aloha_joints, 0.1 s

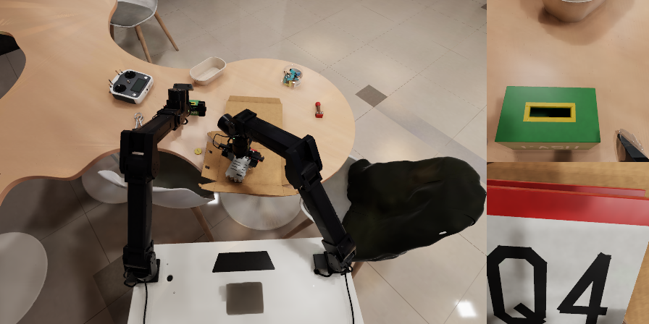R joints 38 139 121 -72 1 66, 375 -9 24, -3 -2 -100, -45 -89 3, 70. L joints -11 135 106 -3 -2 -2, 647 202 68, 80 -10 -59, -11 -99 1, 87. Camera -145 12 875, 53 -3 -85, -5 -100 1
[-0.190, 2.363, 1.842, -0.058, -0.034, -0.034, 0.99, 0.666, 2.419, 2.111, -1.258, 0.018, 1.151, 0.80]

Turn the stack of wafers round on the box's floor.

[-0.189, 2.443, 1.930, -0.070, -0.046, -0.033, 1.00, 0.661, 2.403, 2.106, -1.246, 0.015, 1.586, 0.73]
